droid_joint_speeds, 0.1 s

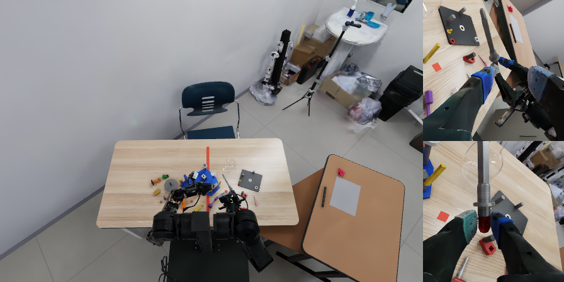R joints -32 22 -26 108 -27 -29 -20, 242 -140 145, 93 -7 -37, 16 -81 56, 13. L joints -1 -21 21 100 -78 -16 48, 254 -32 216, 31 -93 -21, -46 -34 82, 35. Camera -172 -30 1359, 53 0 -85, -1 -100 -1

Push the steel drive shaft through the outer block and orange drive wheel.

[-0.25, -0.09, 0.22, -0.16, -0.25, -0.02, 0.80, 1.00, 0.09, 0.29, -0.30, 0.00, 0.14, -0.07, 0.33, 0.63]
